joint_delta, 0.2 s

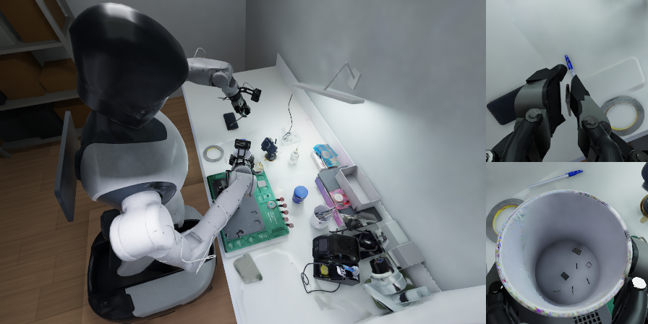R joints -71 -88 54 -95 -65 -29 50, 367 156 148, 23 84 -49, 93 -34 -15, 94. L joints 44 -16 -44 -101 13 -8 -59, 449 371 203, 37 -20 -91, -47 -88 -1, 3. Camera 173 -505 1085, 17 55 -82, 96 -28 1

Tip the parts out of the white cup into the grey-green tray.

R478521530459533517539459 L500500500500500500500497
